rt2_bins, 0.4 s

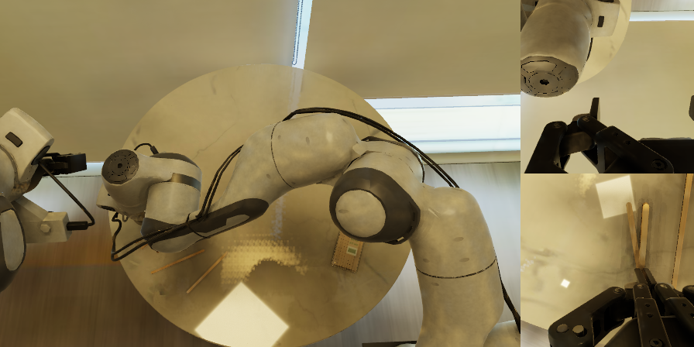R 360 260 32, 1 0 -100, -85 -53 0, 4. L 354 365 411, 52 0 -85, -1 100 0, 87. Camera -10 29 1117, 42 -2 -91, -4 -100 0

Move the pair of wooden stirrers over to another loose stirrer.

0 128 128 125 128 128 128 254 128 128 128 128 128 128 0
